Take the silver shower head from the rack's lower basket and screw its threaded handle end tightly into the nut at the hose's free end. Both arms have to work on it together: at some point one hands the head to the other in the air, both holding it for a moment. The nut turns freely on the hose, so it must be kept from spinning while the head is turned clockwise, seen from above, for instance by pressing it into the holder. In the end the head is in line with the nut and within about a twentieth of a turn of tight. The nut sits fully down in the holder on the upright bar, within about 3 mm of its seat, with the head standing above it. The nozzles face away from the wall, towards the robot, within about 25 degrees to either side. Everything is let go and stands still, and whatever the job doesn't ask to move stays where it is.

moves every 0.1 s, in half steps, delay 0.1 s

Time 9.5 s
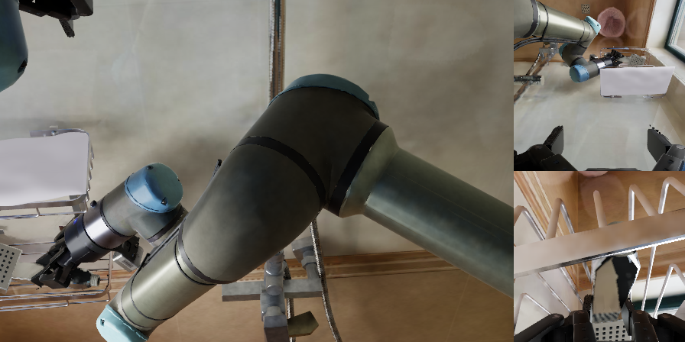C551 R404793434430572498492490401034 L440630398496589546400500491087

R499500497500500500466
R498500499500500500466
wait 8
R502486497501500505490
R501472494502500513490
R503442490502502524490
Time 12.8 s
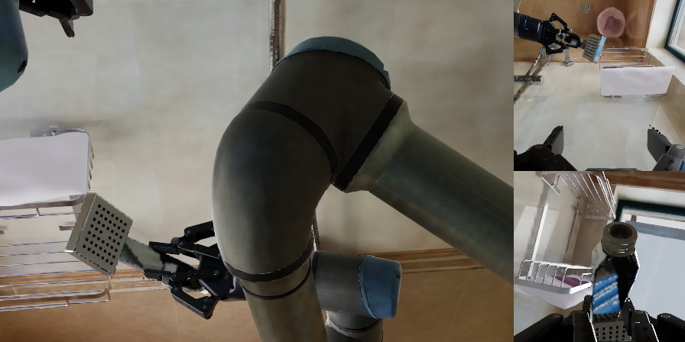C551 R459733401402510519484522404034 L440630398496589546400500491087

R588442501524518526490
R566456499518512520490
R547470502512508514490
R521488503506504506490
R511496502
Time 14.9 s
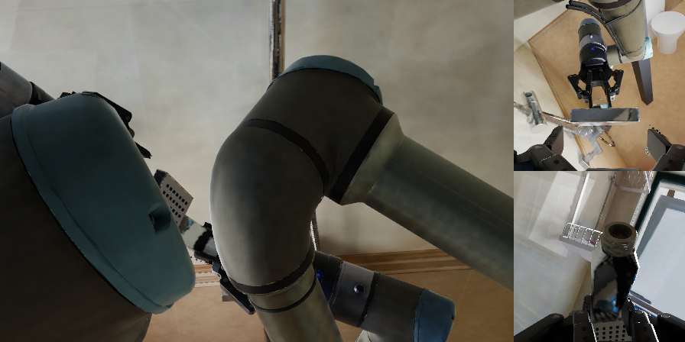C551 R477721401406487530467534412034 L459694399562578501456536418087

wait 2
L503508502
L505514503498498499500
L511524504
L514528504498498496500
L517532503
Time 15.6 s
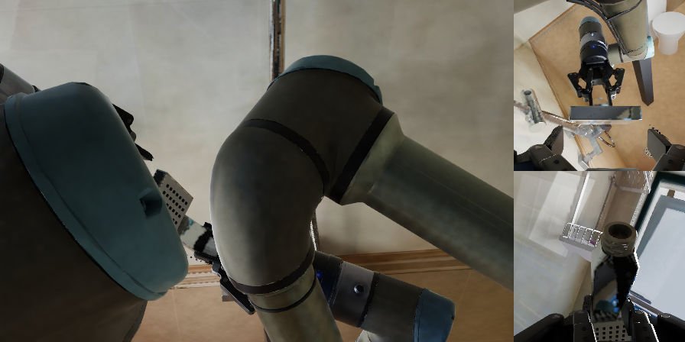C551 R477721401406487530467534412034 L460696400562578501457536417087

L513524501498498496500
L514522499
L514520499
L516524500
L515520502
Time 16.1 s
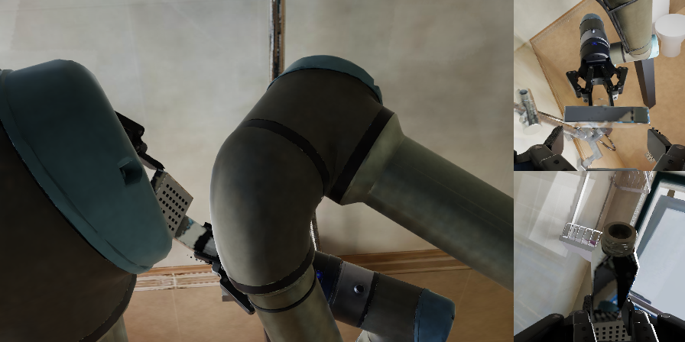C551 R477721401406487530467534412034 L463701401564577501458536416087

L513518501
L512514500
L510514499
L510514499
L510514499
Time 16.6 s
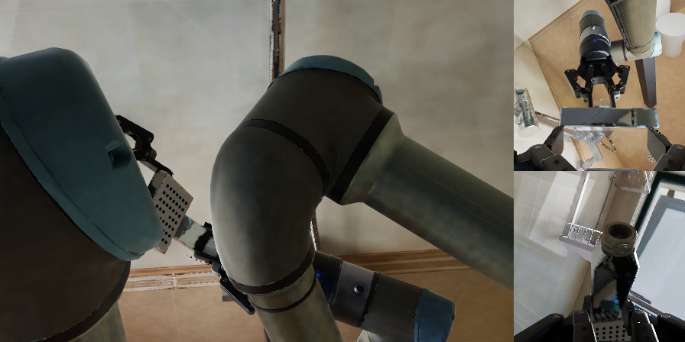C551 R477721401406487530467534412034 L465705401564577501458536416087

L510512499
L508510498
L507510500
L507510500
L507508500
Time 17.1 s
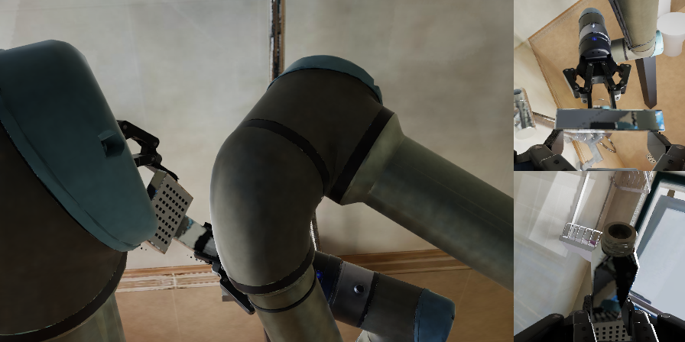C551 R477721401406487530467534412034 L466707401564577501458536416087

L506506497
L505506499
L505506499
L505506499
L505506499
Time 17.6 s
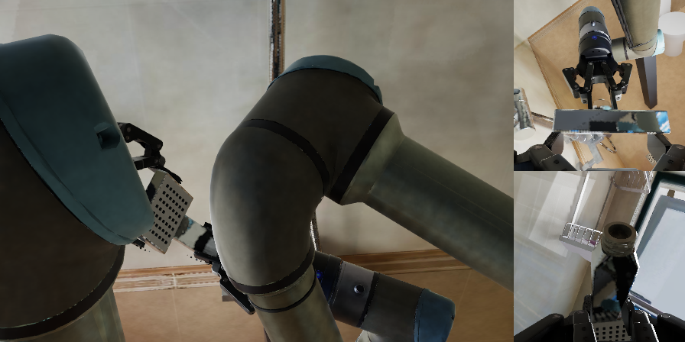C551 R477721401406487530467534412034 L467708402564577501458536416087

L505506499
L505506499
L504506498
L505506499
L505506499
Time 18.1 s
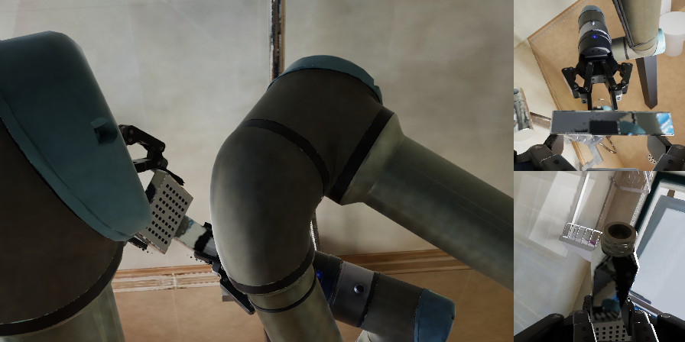C551 R477721401406487530467534412034 L468709402564577501458536416087

L505506499
L505506499
L505504499
L504504498500500500460
L502502497500500500460
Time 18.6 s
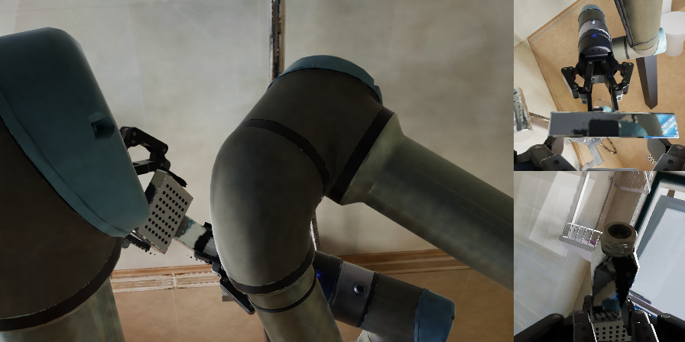C551 R477721401406487530467534412034 L469710402564577501458536416087

L501502498500500500460
L501500498500500500460
L501500498500500500460
L501500498500500500460
hold
